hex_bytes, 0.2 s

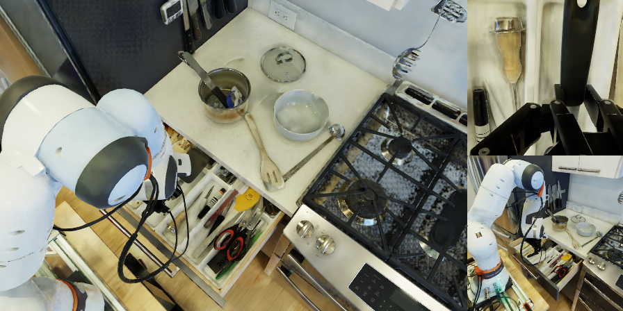R -223 1055 401, -6 100 -6, -80 -2 60, 26. Camera 979, 0 89 46, 100 0 0

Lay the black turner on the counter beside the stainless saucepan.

8D780C6377F78667FCFFF
